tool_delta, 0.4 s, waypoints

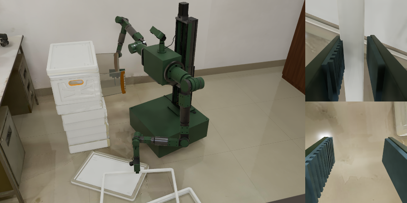R -347 1366 2308, 2 94 -35, -99 -4 -15, 45. L -113 1547 1352, 0 100 1, -7 -1 100, 20. Base. Head -9 49. Camera 1666, 0 56 83, 100 0 0

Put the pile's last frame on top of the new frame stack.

R500500500500500500499 L420383501500500477480 B500500500
